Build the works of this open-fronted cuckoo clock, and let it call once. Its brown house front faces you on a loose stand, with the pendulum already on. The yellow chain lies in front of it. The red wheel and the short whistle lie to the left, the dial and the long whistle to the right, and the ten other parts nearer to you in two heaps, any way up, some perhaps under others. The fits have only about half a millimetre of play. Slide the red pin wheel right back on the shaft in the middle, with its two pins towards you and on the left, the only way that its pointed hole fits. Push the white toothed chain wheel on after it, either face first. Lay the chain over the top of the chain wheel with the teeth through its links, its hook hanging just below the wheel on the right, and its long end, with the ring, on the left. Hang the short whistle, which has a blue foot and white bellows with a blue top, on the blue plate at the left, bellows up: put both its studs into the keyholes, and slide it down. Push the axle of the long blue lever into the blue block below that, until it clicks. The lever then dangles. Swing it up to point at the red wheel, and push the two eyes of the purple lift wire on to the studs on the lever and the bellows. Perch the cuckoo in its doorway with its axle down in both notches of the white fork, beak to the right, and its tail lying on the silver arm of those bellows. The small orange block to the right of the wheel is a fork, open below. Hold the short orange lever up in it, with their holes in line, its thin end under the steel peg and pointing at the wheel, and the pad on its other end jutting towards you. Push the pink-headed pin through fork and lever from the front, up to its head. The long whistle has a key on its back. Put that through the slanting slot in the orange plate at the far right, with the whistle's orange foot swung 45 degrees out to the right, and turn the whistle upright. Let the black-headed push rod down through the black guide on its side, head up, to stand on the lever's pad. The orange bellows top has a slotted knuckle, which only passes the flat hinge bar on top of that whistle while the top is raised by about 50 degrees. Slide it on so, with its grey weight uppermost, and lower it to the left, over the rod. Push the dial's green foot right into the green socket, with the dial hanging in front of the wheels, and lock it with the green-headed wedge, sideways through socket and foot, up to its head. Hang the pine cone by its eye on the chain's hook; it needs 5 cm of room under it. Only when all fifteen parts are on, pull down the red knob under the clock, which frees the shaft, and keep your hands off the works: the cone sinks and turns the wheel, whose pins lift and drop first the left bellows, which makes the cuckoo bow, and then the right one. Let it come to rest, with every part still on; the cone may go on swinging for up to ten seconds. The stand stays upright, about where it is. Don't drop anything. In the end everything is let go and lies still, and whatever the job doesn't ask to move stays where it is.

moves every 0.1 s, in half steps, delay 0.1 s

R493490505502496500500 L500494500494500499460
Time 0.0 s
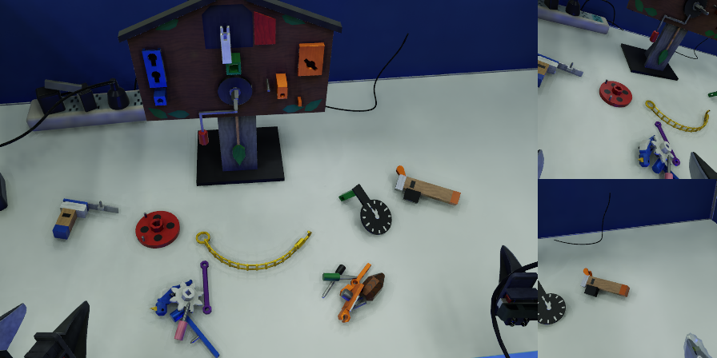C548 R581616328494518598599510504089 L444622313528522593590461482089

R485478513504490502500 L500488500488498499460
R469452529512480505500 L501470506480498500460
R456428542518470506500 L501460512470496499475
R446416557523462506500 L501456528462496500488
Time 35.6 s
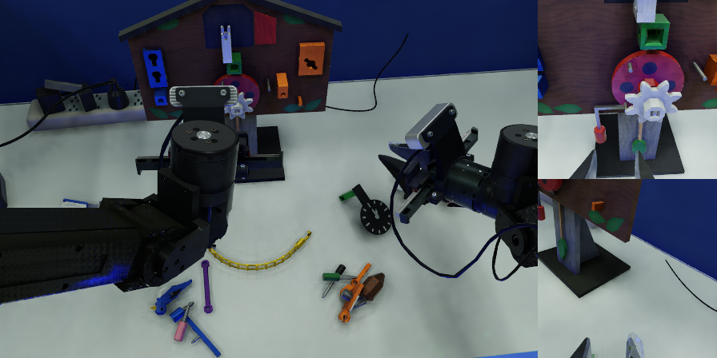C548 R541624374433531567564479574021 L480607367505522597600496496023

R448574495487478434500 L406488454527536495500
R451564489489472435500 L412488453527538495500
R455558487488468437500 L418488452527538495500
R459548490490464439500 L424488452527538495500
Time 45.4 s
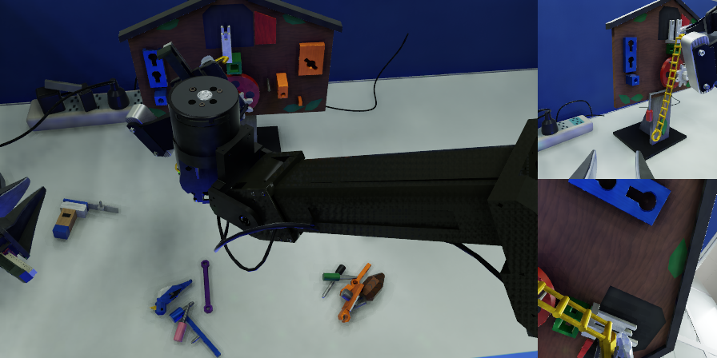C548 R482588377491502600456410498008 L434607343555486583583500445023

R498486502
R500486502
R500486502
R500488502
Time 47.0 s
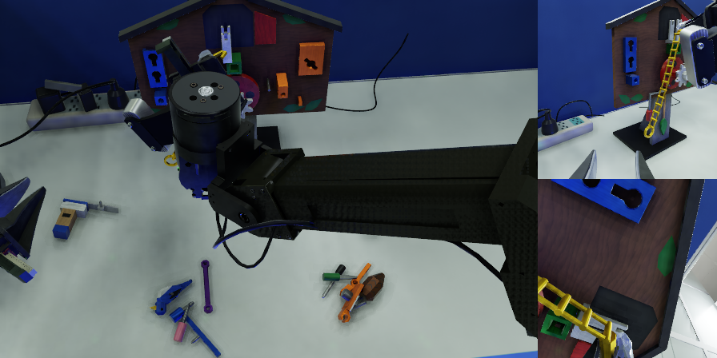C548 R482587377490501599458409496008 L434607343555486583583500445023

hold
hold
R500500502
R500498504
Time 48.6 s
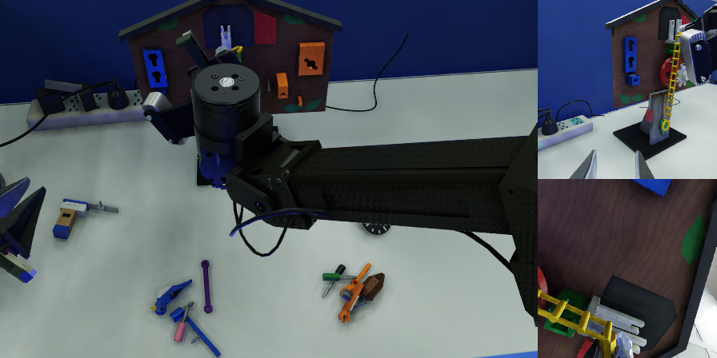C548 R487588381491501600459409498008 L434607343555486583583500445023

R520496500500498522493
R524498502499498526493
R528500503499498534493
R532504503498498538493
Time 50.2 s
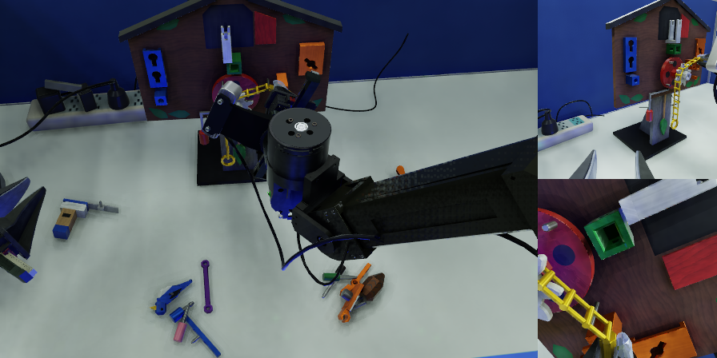C548 R503602382488500599548412506008 L434607343555486583583500445023

R502538504495502554493
R498538502495502554493
R494538501495502554493
R490536499495502554493
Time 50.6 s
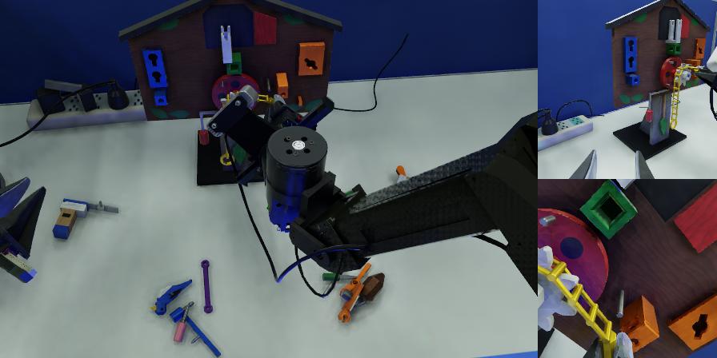C548 R502608382488500599573432508008 L434607343555486583583500445023

R486532499495502554493
R486526501494502556493
R482524500492502556493
R480522500492502556493
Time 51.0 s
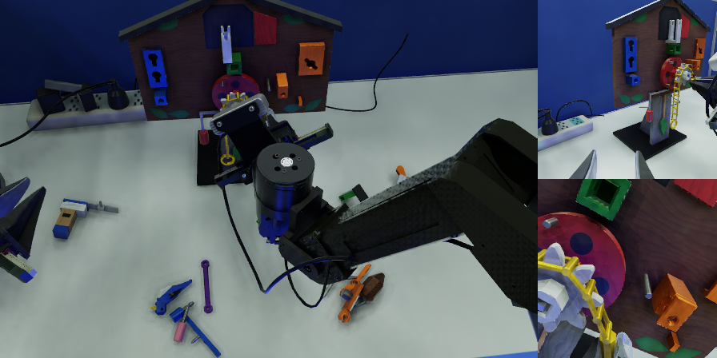C548 R499613382488499599592461510008 L434607343555486583583500445023

R480520498493502554493
R480518498493500552493
R484516500494500544493
R486514501494502536493
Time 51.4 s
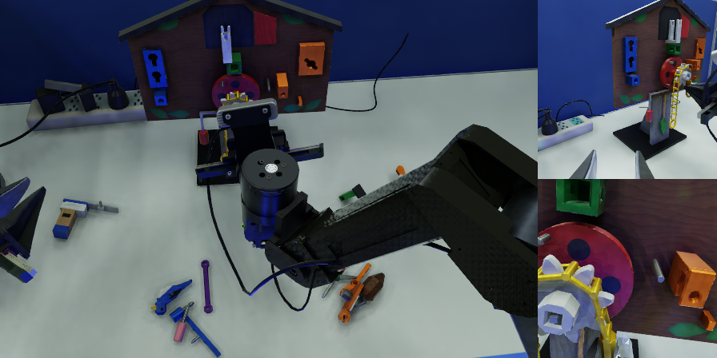C548 R496614382489498599599493511008 L434607343555486583583500445023

R492514501494502521493
R496514500495500512493
R498514500
R498514500
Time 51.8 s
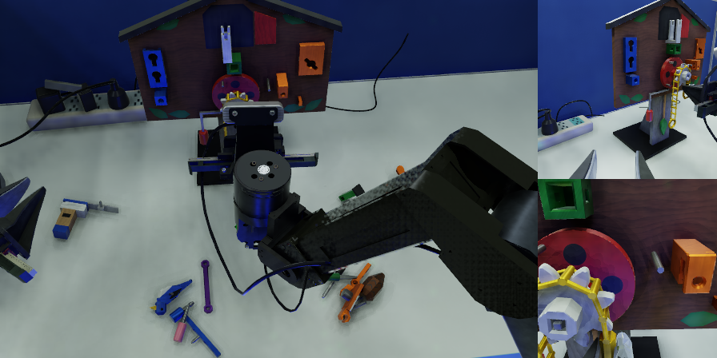C548 R495614382490498600599504510008 L434607343555486583583500445023

R498514500
R498514500
R498514500
R498512500
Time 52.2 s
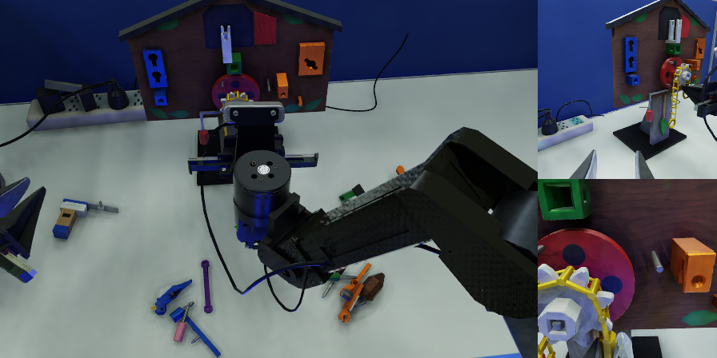C548 R495614382490498599599505510008 L434607343555486583583500445023

R500512500
R500512500
R500510500
R500510500
R500510500
R498508500
R500504500498500498514
R500504500500500500508
hold
R500472500507500509500
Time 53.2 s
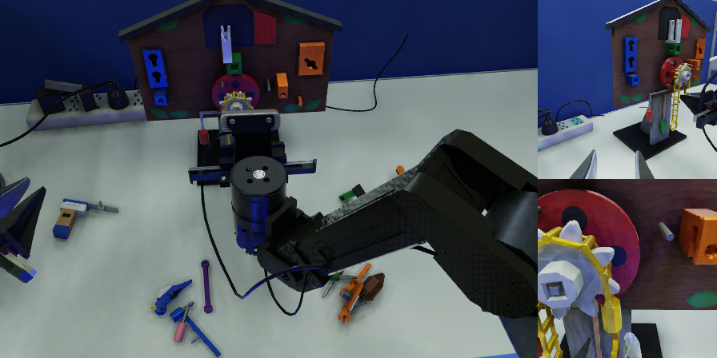C548 R495620382490503599599500510016 L434607343555486583583500445023

R500462502509500511500
R500462502509500511500
R500466502509500509500
R502472502505500507500
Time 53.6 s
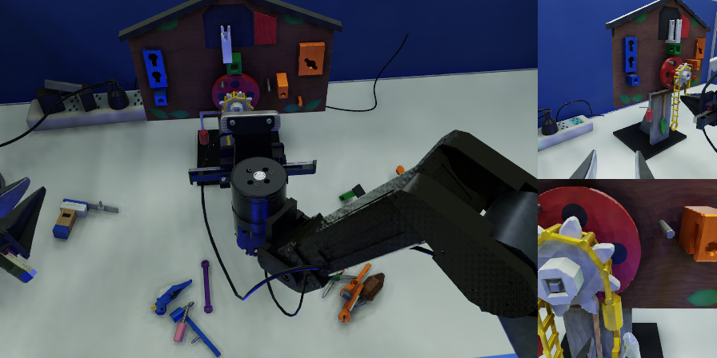C548 R495618382490501599599503510016 L434607343555486583583500445023

R502484500
R500494500
hold
hold
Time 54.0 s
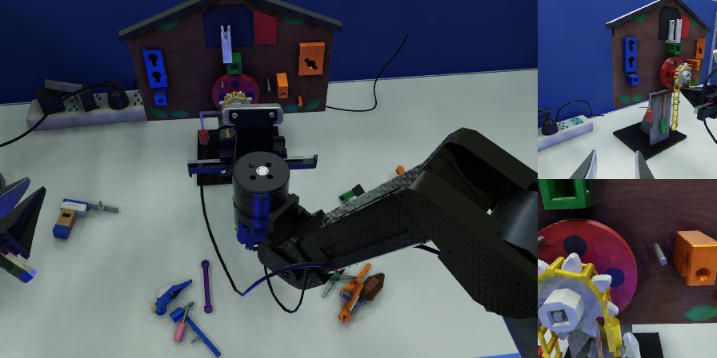C548 R495615382490499599599504510016 L434607343555486583583500445023

R500502496 L495504514494498497508
R501502492 L487510529488494495508
R506500482 L476526560475488489505
R513496475502500500500 L469538583467484487500
R534484483504494502500 L466558597453478485500
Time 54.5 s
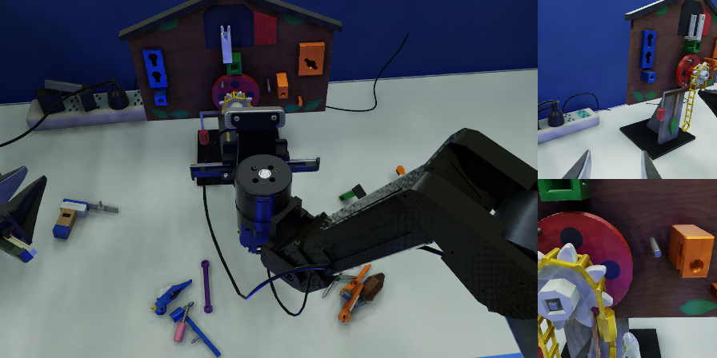C548 R496616380489500599599504511016 L430609353549493587586489450030

R555478495504488504500 L466568599447476487500
R587466513506478505500 L473576588441476492500
R608462521508472505500 L478580574438478498500
R616460508510466505500 L488580555438480502500
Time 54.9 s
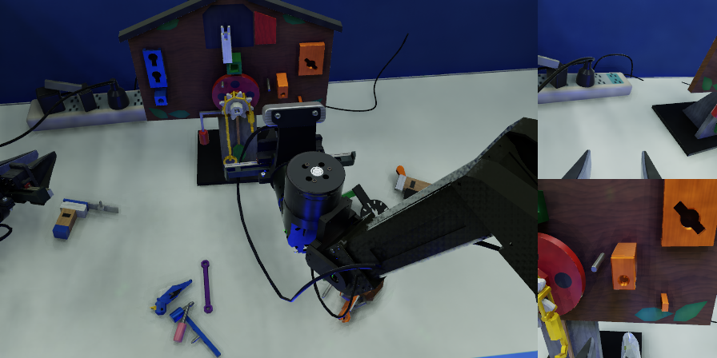C548 R512611381478497598597505522016 L425620372536522591591470472030

R614464489508462505500 L492578539435482505500
R608474469508460503500 L498574522435486511500
R603482456508458501500 L501568510434488515500
R595494439508458499500 L504564496432492519500
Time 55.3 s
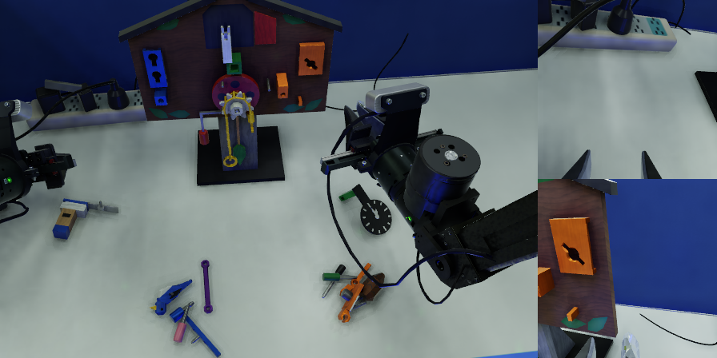C548 R537606377457493590590506544016 L424632379524558578595469494030

R592498429510456497500 L505558486431494523500
R574504421509460495500 L505546468431498527500
R561506416507462493500 L507536454431502529500
R537506431505472494500 L506520438432506533500
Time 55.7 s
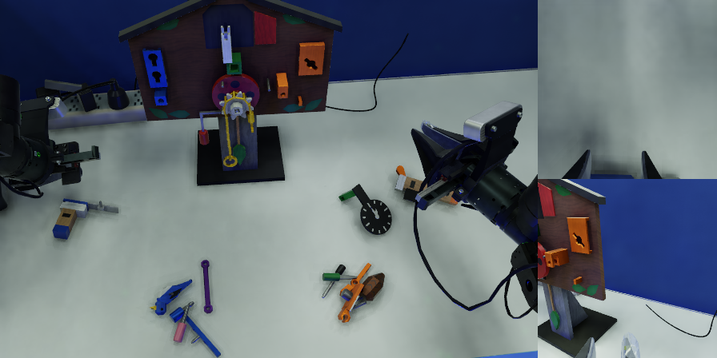C548 R555606364437490577577502564016 L426640378511587548599485506030

R523506448502480496500 L503506428432510535500
R509506473500490498500 L500492424438512532500
R501504488 L498484423445514531500
R500504498 L496484439457512524500
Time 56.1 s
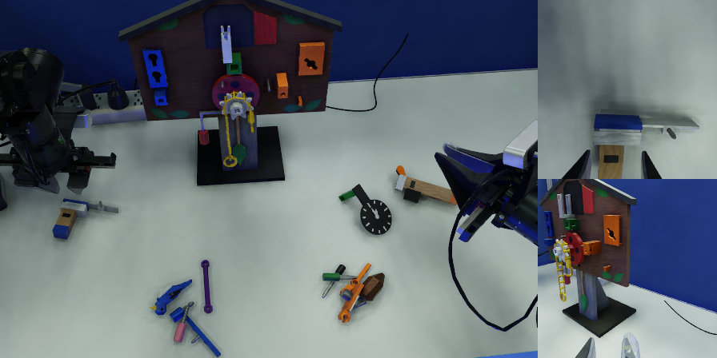C548 R558606358429490570571500571016 L427639368494599513600506500030

R500504500 L497484453468508517500
R502506500 L497490470483504508500
R502506500 L496496481491502505500
R500504500 L497498490
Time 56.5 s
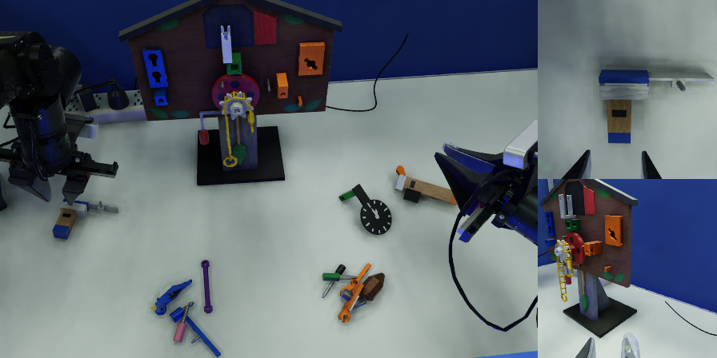C548 R558606358430490570571500571016 L427637364488599502599512496030

R500504500 L499496492
L499496492
L499496490
L501496494
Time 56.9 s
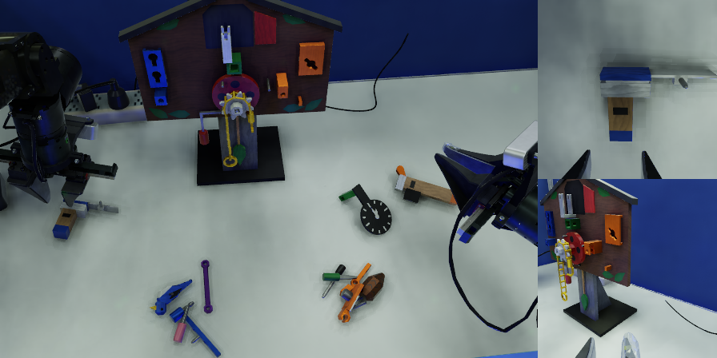C548 R558606358430490570571500571016 L426637363487599501599513495030

L500496496
hold
hold
hold
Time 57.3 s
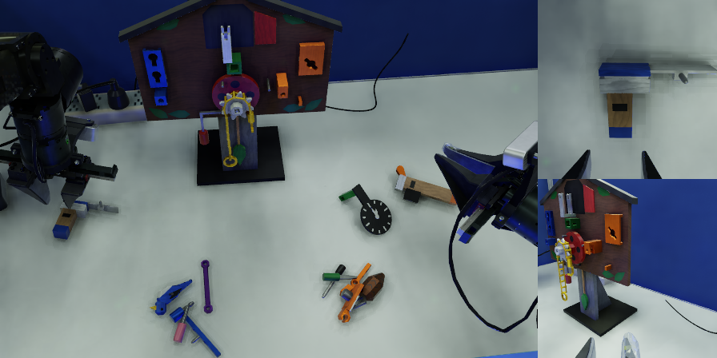C548 R558606358430490570571500571016 L427637363487599500599513495030

hold
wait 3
L498510502
L497520506
L495532512
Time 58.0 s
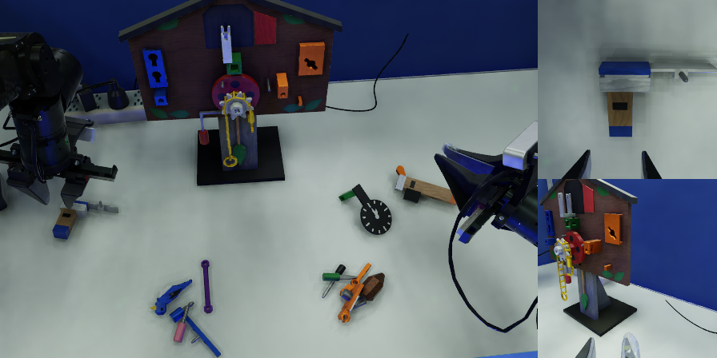C548 R558606358430490570571500571016 L427638363487599500599513494030

L495542512
L497544510
L495536510
L495530508
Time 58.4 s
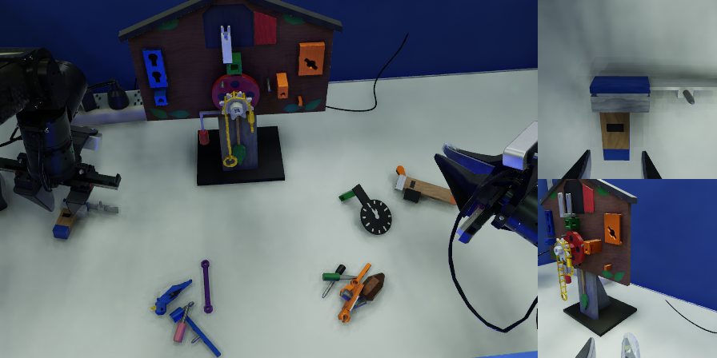C548 R558606358430490570571500571016 L426644364487599501599513494030

L495526506
L497524506
L497520506
L498522504
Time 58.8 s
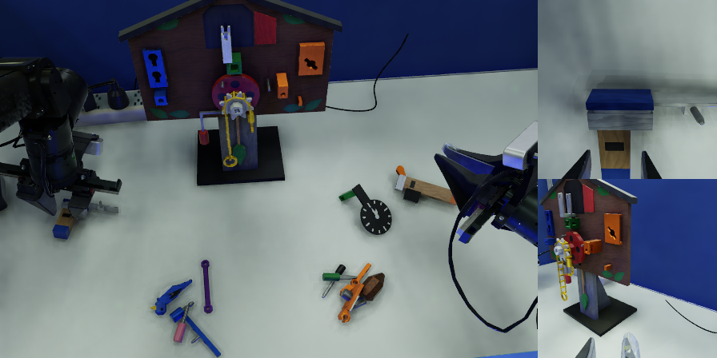C548 R558606358430490570571500571016 L426647365487599501599513494030

L498524502
L498520502
L498514502
L498512502
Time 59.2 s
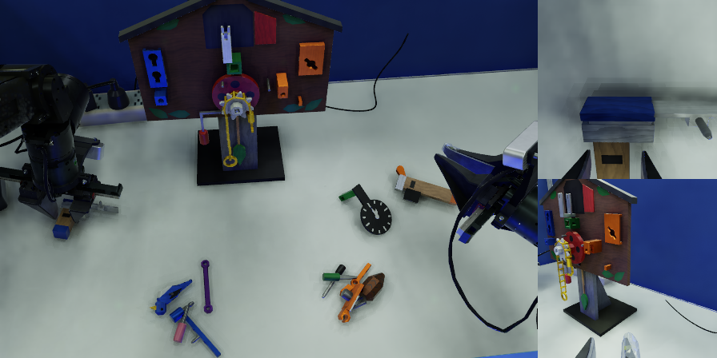C548 R558606358430490570571500571016 L425649365487599501599513494030

L500512502
L500510502
L500508502
L500508502
L500508500
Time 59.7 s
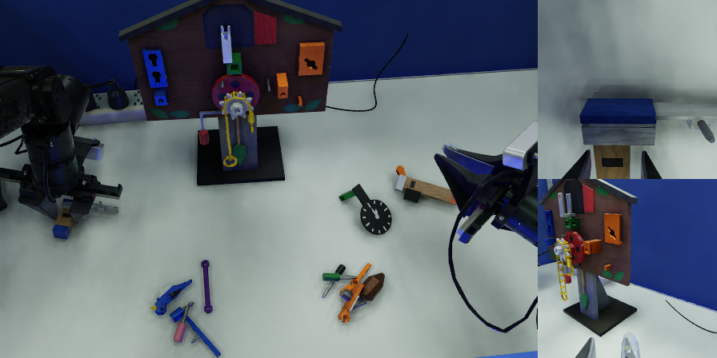C548 R558606358430490570571500571016 L425649365487599501599513494030

L500506502
hold
hold
hold
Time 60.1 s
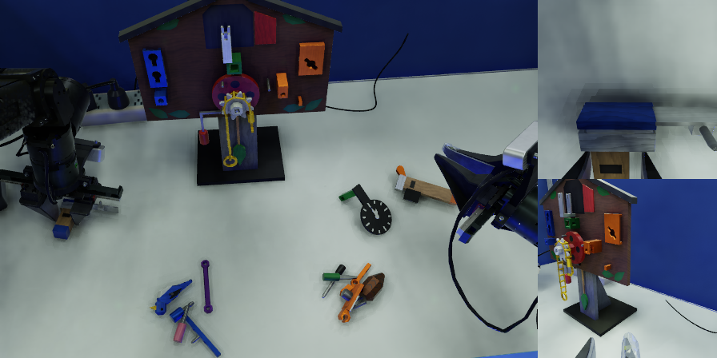C548 R558606358430490570571500571016 L425650365487599500599513494030

hold
L500500500500500498470
L500500500500500498470
L502500500500500500482
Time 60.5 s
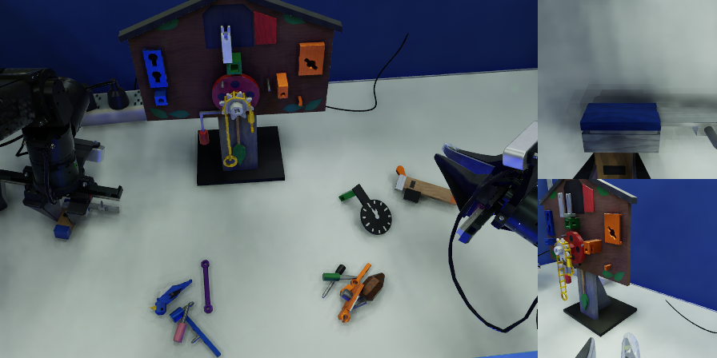C548 R558606358430490570571500571016 L425650365487599500599513494020

L502500500500500500482
L500500500500500500482
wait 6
L500496500
L500494500
L500480500
L500470498
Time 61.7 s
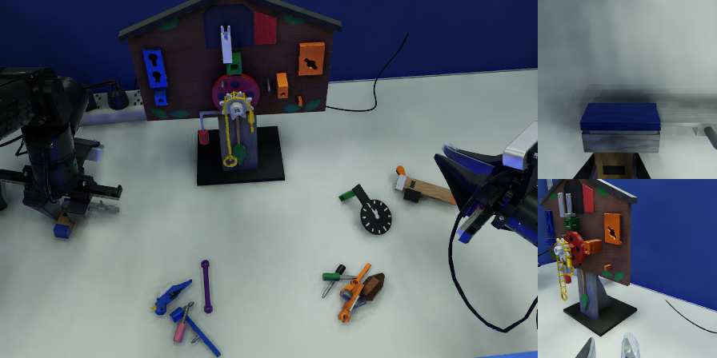C548 R558606358430490570571500571016 L425649365487599501599513494020

L508454501504502502490
L514442501510504503490
L533428509527506507490
L549424513539510512490
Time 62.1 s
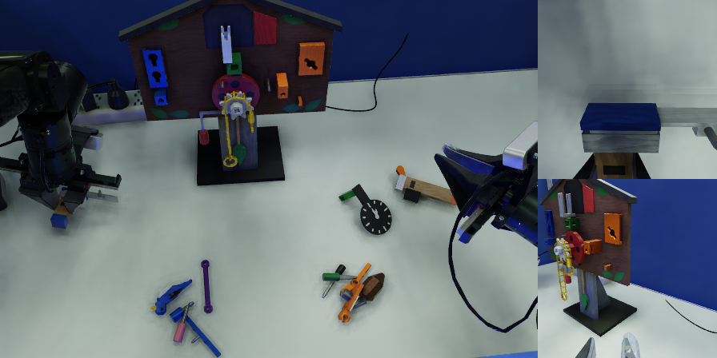C548 R558606358430490570571500571016 L427641365485599507599515493020

L567428511555512512490
L576430508565510511490
L574426501572508505490
L571424495574506499490
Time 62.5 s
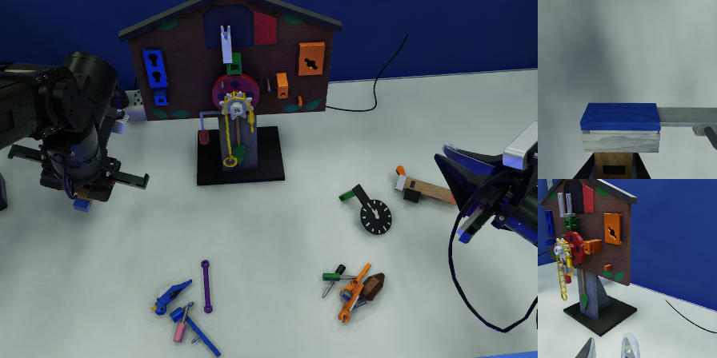C548 R558606358430490570571500571016 L442629363482589542596524490020

L564426504573502493490
L560426518573500489490
L554426544574500485490
L552420560574500481490
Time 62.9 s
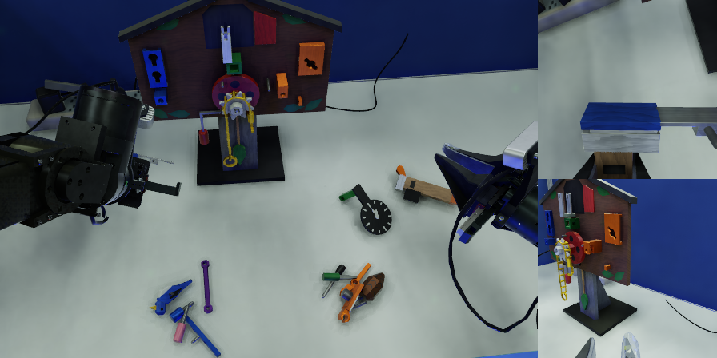C548 R558606358430490570571500571016 L454619363488564576597523497020

L546410563574500479490
L544404559572500479490
L536406544568498479490
L529406531565498478490
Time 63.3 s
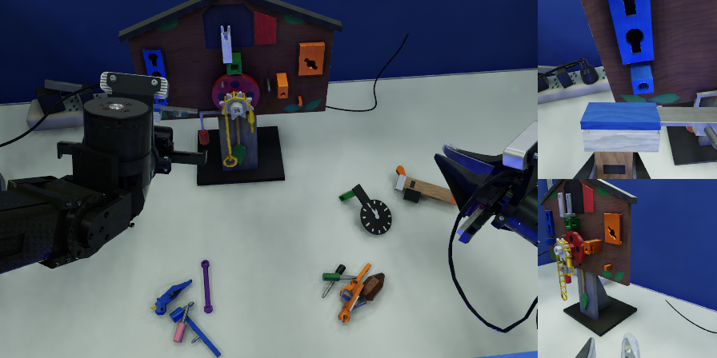C548 R558606358430490570571500571016 L463606374494528596599510503020

L518418524552498481490
L512432521542498484490
L504456524527498491490
L501468528517500496490
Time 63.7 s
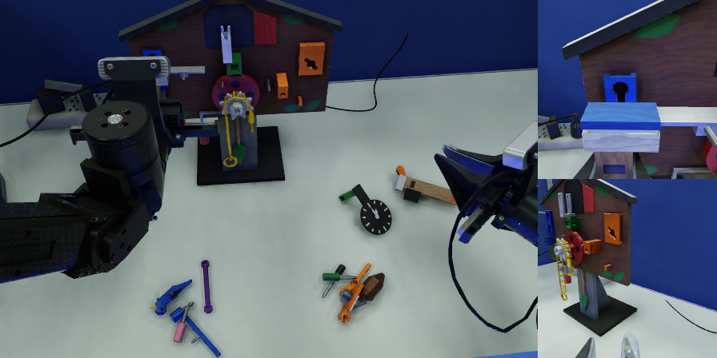C548 R558606358430490570571500571016 L466597378494504600600500506020

L498478524510500497490
L498484520506500499490
L501486512
L503486508
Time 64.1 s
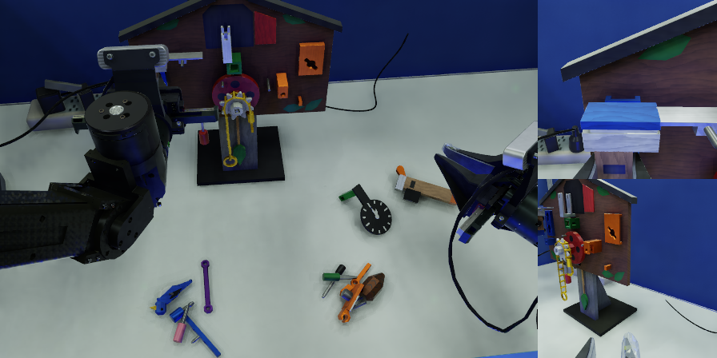C548 R558606358430490570571500571016 L464595382493502600600499508020

L504488504
L504490502
L504490500
L504490500
L504488500
L502490500
L502492500
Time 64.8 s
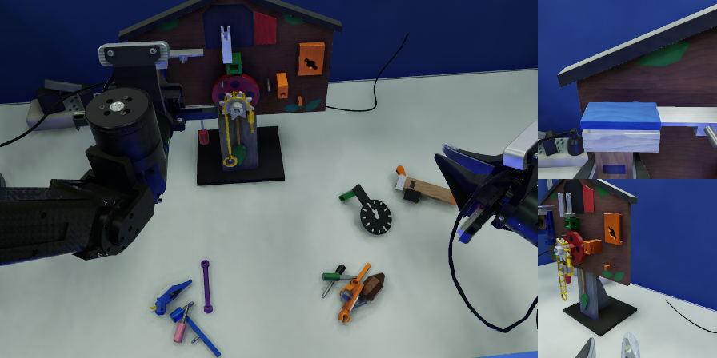C548 R558606358430490570571500571016 L465595383493502600600499507020

L502494500
hold
hold
hold
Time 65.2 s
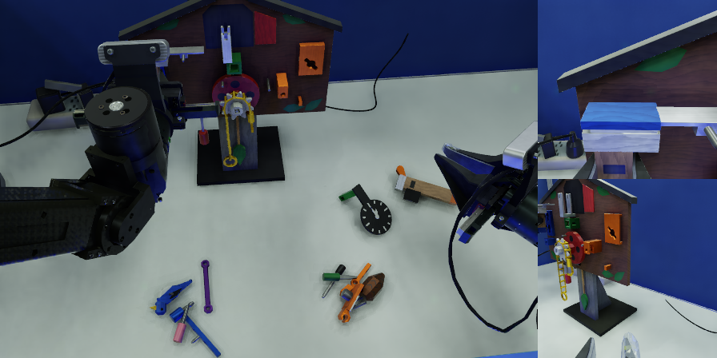C548 R558606358430490570571500571016 L465594383493501600600499507020

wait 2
L500498502
L500498504502500498490
hold
L500504504
L498502504
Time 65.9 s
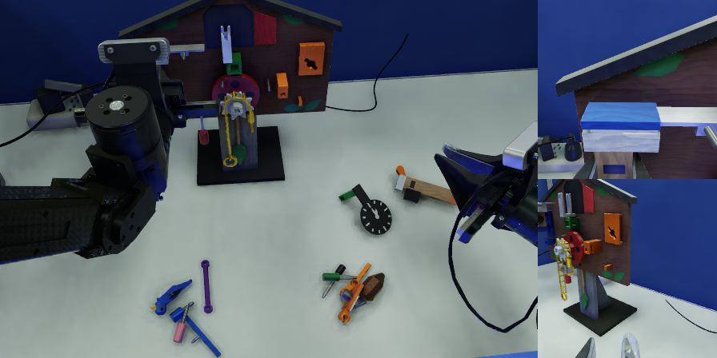C548 R558606358430490570571500571016 L465594383494500600600498506020

L498502504
L498502504
L498502504
L498504502
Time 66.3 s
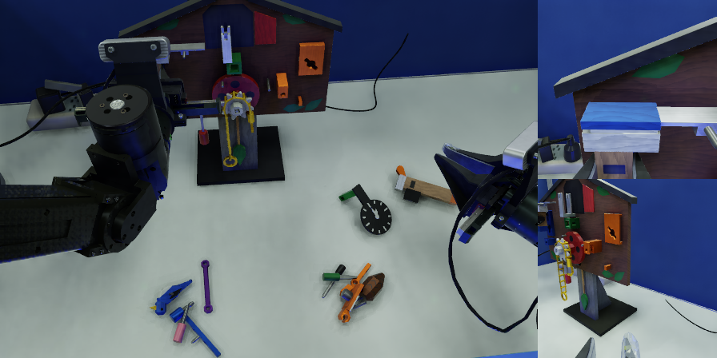C548 R558606358430490570571500571016 L465594384494499600600498506020

L498504502
L498502502
hold
L500502502
hold
L502502502
L500502502
hold
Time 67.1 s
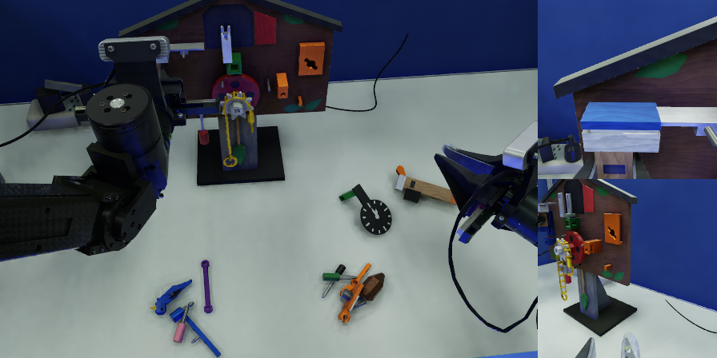C548 R558606358430490570571500571016 L465594384493500600600498507020

L500502502
L498502502
L498500502
L498498502
L500496502
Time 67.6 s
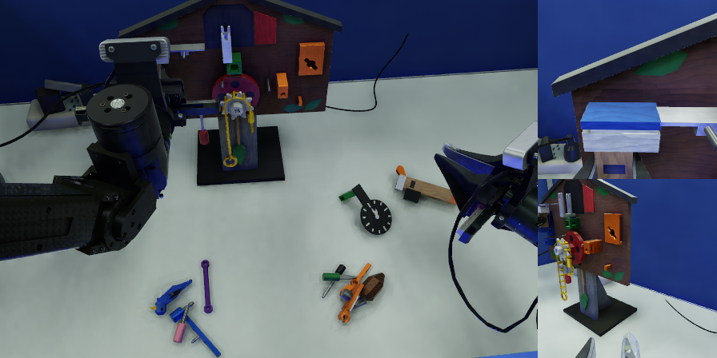C548 R558606358430490570571500571016 L465594385494500600600499506020

hold
L500500502
L502500502
hold
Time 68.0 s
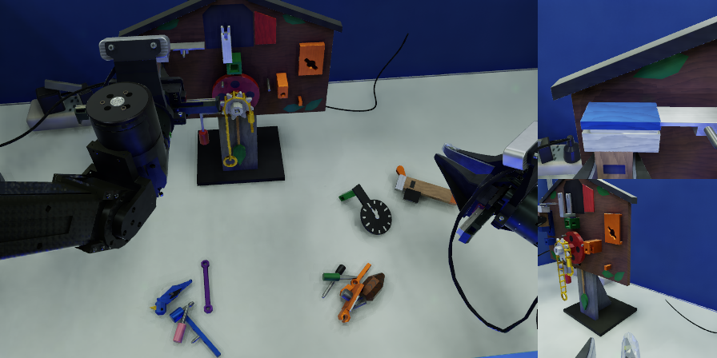C548 R558606358430490570571500571016 L465594385494500600600499506020

L500500502
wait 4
L498498500502500500509
hold
L500498502
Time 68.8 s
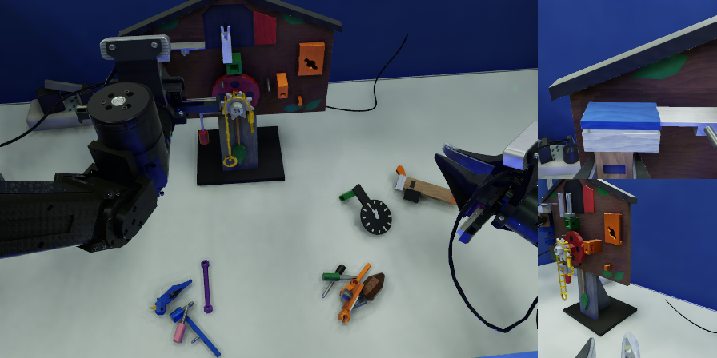C548 R558606358430490570571500571016 L465594385493499600600498506020

hold
L500500502
L500498504
L500498504
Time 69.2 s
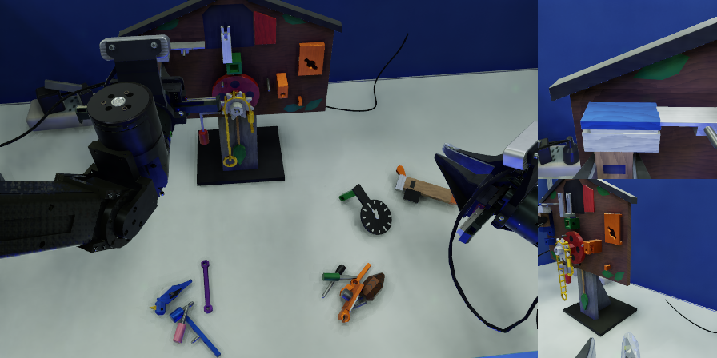C548 R558606358430490570571500571016 L465594386493499600600498507020

hold
L500500504498502500500
L500500504
L504502504
L504504502
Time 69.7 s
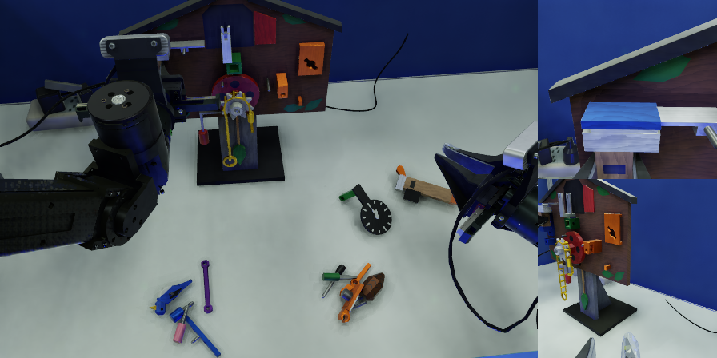C548 R558606358430490570571500571016 L465594386493499600600498507020

L504504502
L504506502
L504508502
L504508502
L504510502
L502512502
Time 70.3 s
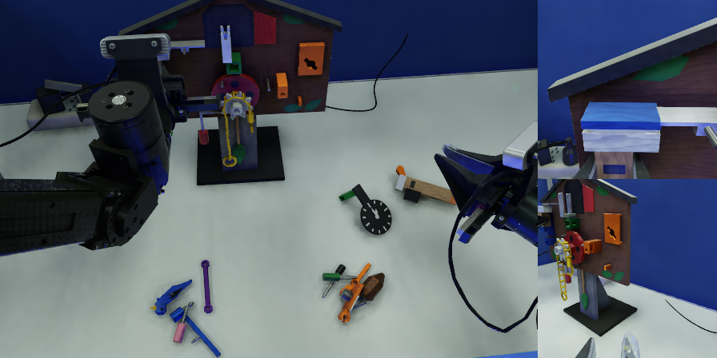C548 R558606358430490570571500571016 L465594386493499600600498507020

L502514500
L502516500
L502518500
L502518500
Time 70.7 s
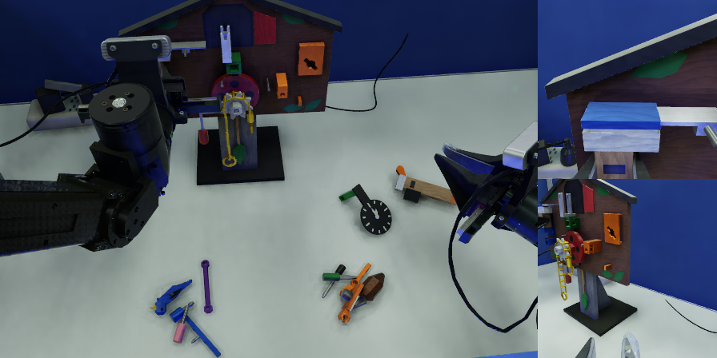C548 R558606358430490570571500571016 L465594386494498600600498506020

L502518500
L500520500
L500520500
L500520500494500501500
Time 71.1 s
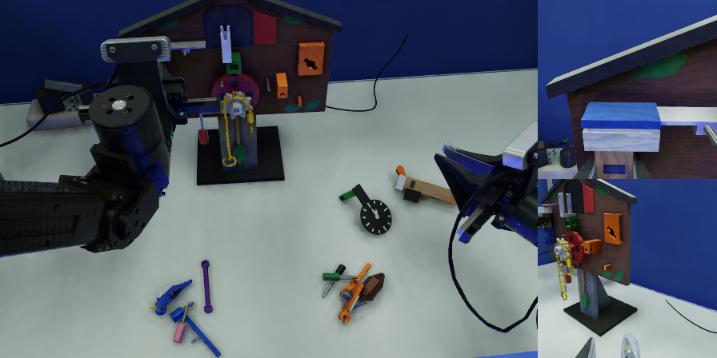C548 R558606358430490570571500571016 L465594386494497600600497506020

L502520500494500503500
L500520500494500503500
L498518500494500501500
L500518500
L502518500494500503500
L502516500
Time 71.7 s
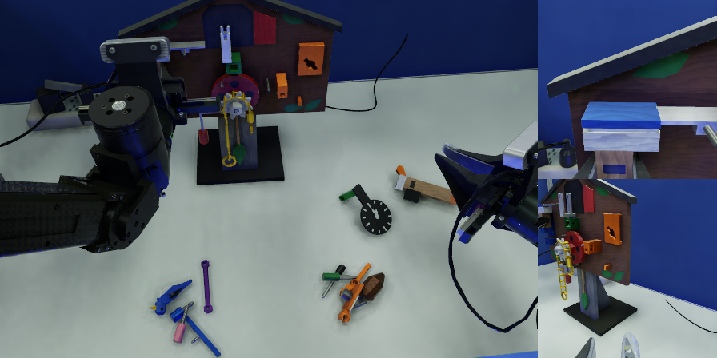C548 R558606358430490570571500571016 L465595386494497600600497506020

L500514500
L500514500
L500514500500502502505
L498516500506502503500
L502512500
hold
L502498500
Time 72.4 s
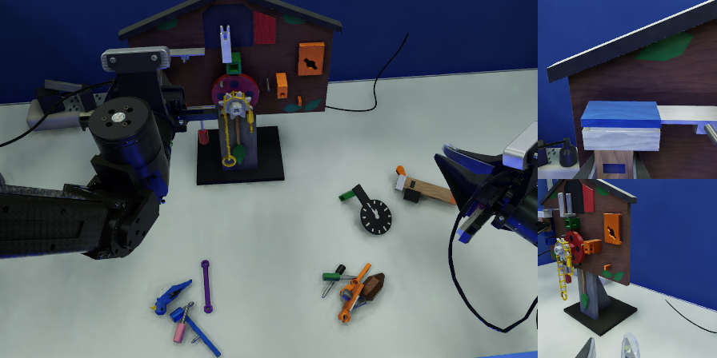C548 R558606358430490570571500571016 L465597386494495600600498506020

hold
L502500498
hold
L500500498
hold
